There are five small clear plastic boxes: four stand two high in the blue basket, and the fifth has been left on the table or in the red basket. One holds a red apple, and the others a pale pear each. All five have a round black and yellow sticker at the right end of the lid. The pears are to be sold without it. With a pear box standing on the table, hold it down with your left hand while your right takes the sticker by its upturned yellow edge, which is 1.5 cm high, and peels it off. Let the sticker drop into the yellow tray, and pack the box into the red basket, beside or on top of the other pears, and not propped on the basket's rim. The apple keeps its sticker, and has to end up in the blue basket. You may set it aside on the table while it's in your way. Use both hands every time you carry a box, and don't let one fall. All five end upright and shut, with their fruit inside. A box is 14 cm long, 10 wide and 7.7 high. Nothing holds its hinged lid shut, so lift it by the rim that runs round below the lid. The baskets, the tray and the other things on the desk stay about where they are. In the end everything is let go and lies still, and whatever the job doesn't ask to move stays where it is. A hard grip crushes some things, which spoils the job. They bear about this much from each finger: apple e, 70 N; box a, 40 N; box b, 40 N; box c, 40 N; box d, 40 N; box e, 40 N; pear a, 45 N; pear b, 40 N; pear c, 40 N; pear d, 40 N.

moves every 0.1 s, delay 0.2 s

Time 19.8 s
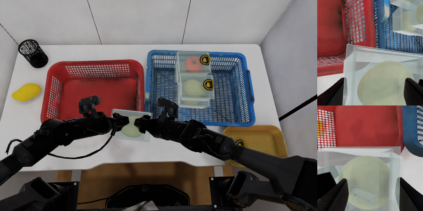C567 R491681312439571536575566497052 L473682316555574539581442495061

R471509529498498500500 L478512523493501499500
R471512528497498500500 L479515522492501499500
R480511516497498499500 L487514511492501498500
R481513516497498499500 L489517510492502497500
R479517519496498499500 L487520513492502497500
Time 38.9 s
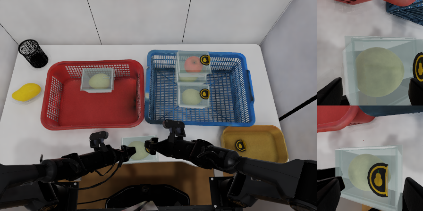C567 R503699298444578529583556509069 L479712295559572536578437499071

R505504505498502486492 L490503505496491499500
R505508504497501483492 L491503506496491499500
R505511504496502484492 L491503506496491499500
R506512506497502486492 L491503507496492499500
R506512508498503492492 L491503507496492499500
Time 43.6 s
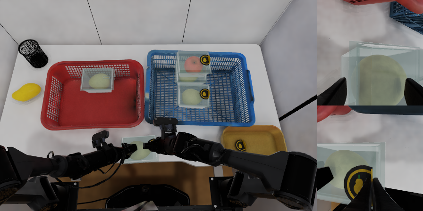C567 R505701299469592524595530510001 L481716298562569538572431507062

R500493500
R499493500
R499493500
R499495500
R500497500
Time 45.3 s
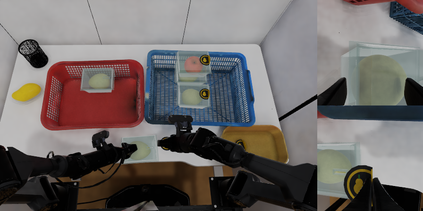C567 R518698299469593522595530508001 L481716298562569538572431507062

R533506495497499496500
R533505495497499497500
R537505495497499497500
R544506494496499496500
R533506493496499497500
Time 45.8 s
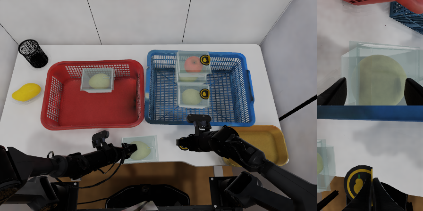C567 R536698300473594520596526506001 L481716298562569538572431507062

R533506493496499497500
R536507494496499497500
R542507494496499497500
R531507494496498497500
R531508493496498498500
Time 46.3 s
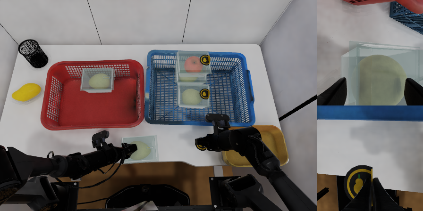C567 R550699299477596517597523505001 L481716298562569538572431507062

R534509494496499498500
R540511494496499497500
R529510493496498498500
R529511493495498499500
R532513493494499499500
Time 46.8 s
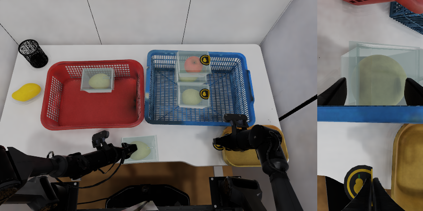C567 R566700300481597517598518504001 L481716298562569538572431507062

R538515494494499498500
R528511496496499499500
R530512497497498498500
R535514497496499498500
R540515498496499497500
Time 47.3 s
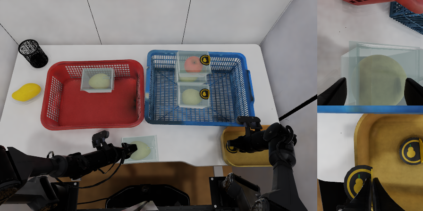C567 R578704298483598511599517503001 L481716298562569538572431507062

R540515499497499496500
R538516499497498496500
R525513499498498497500
R513510499
R505507499499499499540
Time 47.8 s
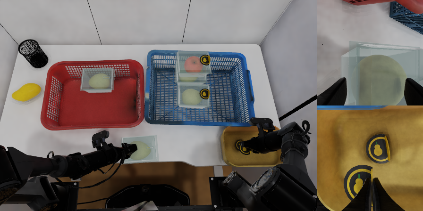C567 R592709298485599507599515502001 L481716298562569538572431507062

R503507499499500500540
R494502499499500500528
R484498499499500500509
R471495499500500501507 L499499500
R461495498501501502506 L500498500
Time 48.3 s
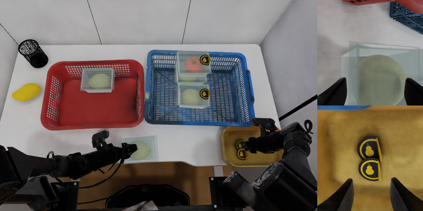C567 R594710298486599508599513503040 L481716298562569538572431507062

R454495496 L499498499
R465498496499501503500
R465498497499502503506 L498497499
R462498497500501503506 L499495500
R455497497500502503500 L499493500
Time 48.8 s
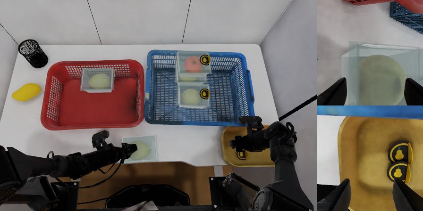C567 R580706299487598511599513505049 L481716298561569538573432507062

R465499496499502503500 L500493500
R465500496499502502506 L501493500
R462501496499501502506 L502493501
R457501497 L503493501
R469502498500502500500 L503493502
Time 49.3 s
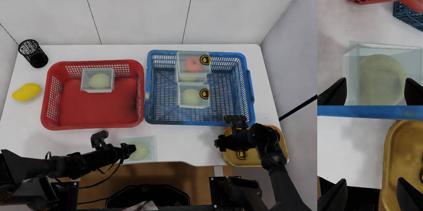C567 R565704299483598512599516506055 L479716298560571537574433508062

R470502501502502500506 L504493502
R467502502503501501506 L504494502
R460502503504501502500 L505494502501500497500
R470502504503502501500 L505494502501500497500
R469502505504502503506 L505495502
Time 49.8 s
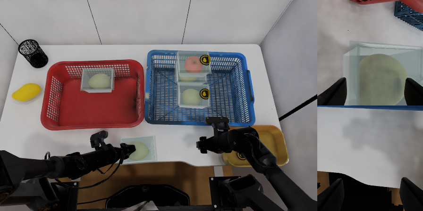C567 R550704297481597513598518507062 L479715297559572537575434509062

R465503505504501504506 L505496502
R459503505505500506500 L505496502
R456503506506501508505 L505496502
R454503506507501510505 L505497502
R459504505506501510500 L505497502
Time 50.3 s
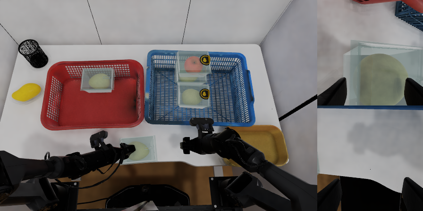C567 R534704298474595518597525507069 L479716297559572537574434510062

R458503505507502514500 L504497502
R456504504508502517500 L504497502
R467505502506502513500 L503498501
R468508501505502514507
R465511500504502516507
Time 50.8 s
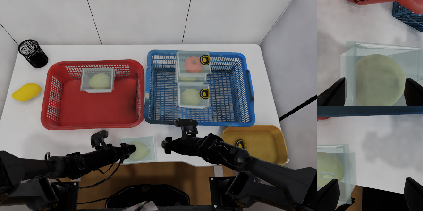C567 R518704299459587527591541507071 L480715297560571537574433509062

R462517499502500515505
R461521498500498513500
R465522496498498508500 L501502501
R469522493498497504500 L500503501
R475516495499497502495 L500504501
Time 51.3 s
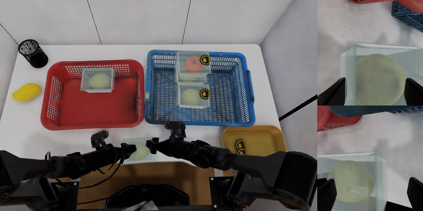C567 R504710300445577530582556506079 L480715297560571537574433509062

R480510497500498502495 L499504500
R488506498 L498503500
R493503498 L497502500
R496502498 L497502499
R497502498 L498502499
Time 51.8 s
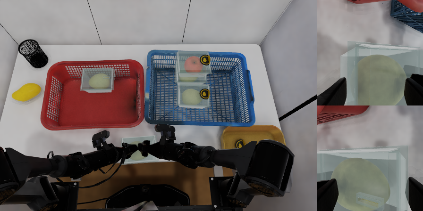C567 R496715299442577528581558507075 L481716298561570537573432508062

R497502498501499500495 L500501500500500501495
R498501498501499500495 L503501500500500501495
R498500498500500500492 L503500500500500501495
R499501498500500500492 L503500500500500501506
R499500498500500500495 L503500500
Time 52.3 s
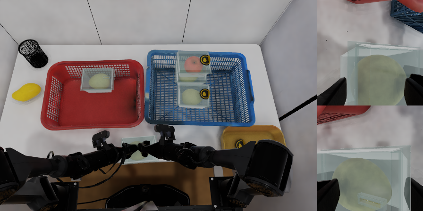C567 R496715299442576528581558508071 L481716298561570538573432508062

R498499498500500500495 L503499500
R499491498499499500506 L503490500
R499482498 L502482500
R500477498 L501477500
R499474501501500502506 L501474501500500499506
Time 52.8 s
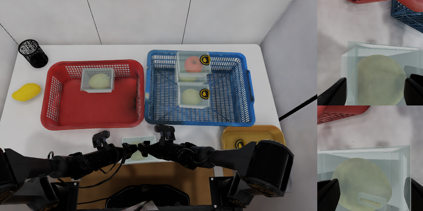C567 R496714298443577528582557507070 L481715298560571537574433509060

R498480502502500503500 L501481501
R497487502502500502500 L502488501501500498506
R496490502502500502506 L503492502
R496491503502500502500 L503493502502500498506
R496492503502500503500 L503492502
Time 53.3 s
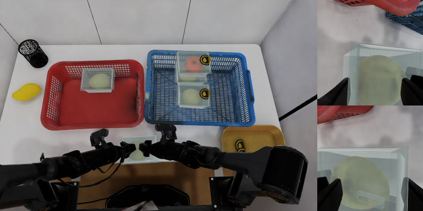C567 R497709298444578527582557507065 L480710297559572536575434510054

R496492502501500503500 L503492502
R496493502 L503493502
R496494502 L504494502
R496495502 L503496502501500498506
R497496502 L503496502
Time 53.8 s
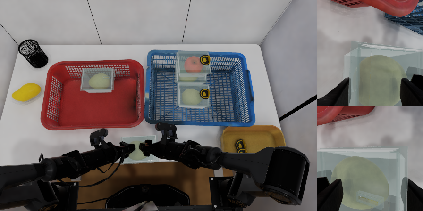C567 R497708298443578527582557506064 L480709297559572537575434509052

R497496502 L503496502
R497496502 L503497502
R497497502 L503497501
R497497502 L503497501
R497497501 L503497501
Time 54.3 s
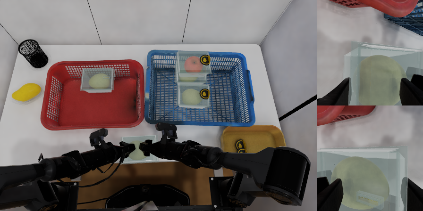C567 R497708298443578527582557507064 L480709297559572537575434510052

R497497501 L503497501
R497497501 L502498501
R497497501 L502498501
R497497501 L502498501
R497497501 L502498501
R497497501 L502498501
R497497501 L502498501
R497497501 L502498501
R497489501 L502490501
R496481501 L501482501
R495466501 L499467501
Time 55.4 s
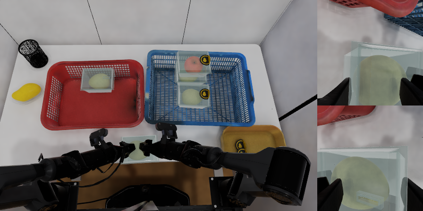C567 R497708298443578527582557507064 L480709297559572537574434510052

R493455500 L497456501
R489452505 L493454506
R490468504 L494469505
R488471507 L492472507
R482473514 L487473515498502500500
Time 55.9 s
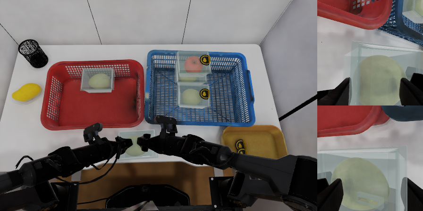C567 R495692300444578528582557507064 L478693299559571539574433509051

R477471521500500501500 L482472522499503500500
R473479526500500501506 L479480525498504500500
R472488526 L478490526496503500500
R474496521 L481497520495503500500
R475502520497500499500 L482502519494504499500
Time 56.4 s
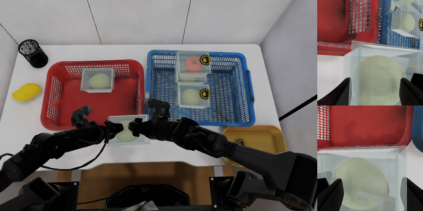C567 R488681310443576531581558507063 L470682310559569541574433506051

R474505521496500498500 L481506520493504499500
R476506519496499498500 L483508519492505498500
R475511519496499498500 L483513518492505497500
R474516518496499498500 L482517517491505497500
R477517513496498497500 L485518511492505497500
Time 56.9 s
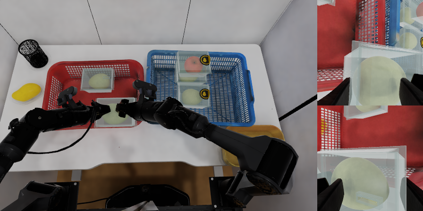C567 R478679324442574533580560506062 L460679324558569543575434504051

R477521511496498497500 L485522510492505496500
R476526511496498497500 L484527510492505496500
R480526508496498497500 L488527506492505496500
R480531505497498497500 L489531503493505496500
R479535504498498497500 L488536502494505496500
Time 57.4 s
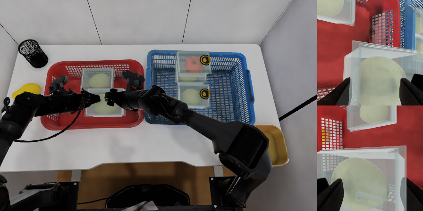C567 R467685335442575533580560503062 L449685335558571541576435505051

R480536503498498498500 L488537501494505496500
R480539502498497498500 L488540500495505496500
R480540502498497497500 L488541500495504496500
R482537502499497497500 L489538499496504495500
R485539501499497497500 L490539498496503495500
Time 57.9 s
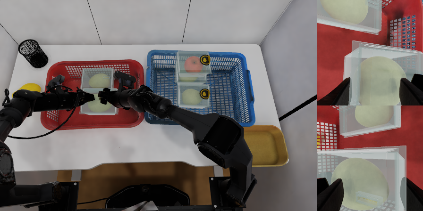C567 R458698341443575533580560502062 L440698341558572539576435505051

R487541500499496497500 L490541498496503495500
R493531498499496497500 L495531495497503495500
R498525496500495497500 L500525492497502495500
R503522495500494497500 L502521491498501495500
R506517495500495497506 L502517490497500495500
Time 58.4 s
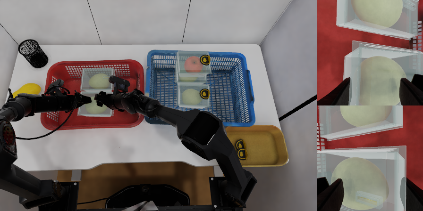C567 R453710343443575532580560502062 L435710343559572537576435505051

R508514494499496497500 L502513487496500495500
R509509494498497497500 L503508486495499494506
R510508494497497497500 L503507485495499494500
R512508493497498497514 L502506485495499494514
R513508492496498497511 L501505485495500494508
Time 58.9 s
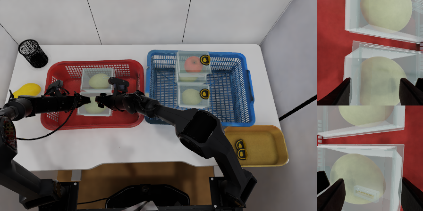C567 R453712344441574531579560508059 L433713345557572539577436504050

R518509491496500496514 L499503484495502493511
R524515489494501495509 L498501483495504493507
R526509488494502495509 L497493483495505492509
R528505488494502494505 L498486483494505491505
R527492488494502494500 L508472484494505491500
